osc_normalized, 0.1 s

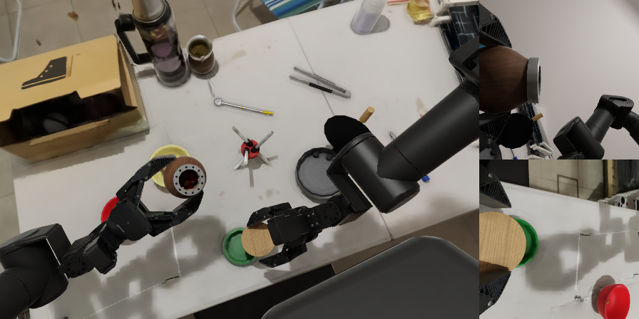R 209 10 82, 1 65 -76, 100 -1 0, 79. L 353 99 274, 31 -94 14, -83 -33 -45, 80. Camera 166 63 862, 30 -10 -95, -32 -95 0

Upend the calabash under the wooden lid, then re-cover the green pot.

[0.004, 0.050, -0.024, 0.000, 0.000, 0.000, 0.30, 0.000, 0.000, 0.000, 0.000, 0.000, 0.000, 0.29]
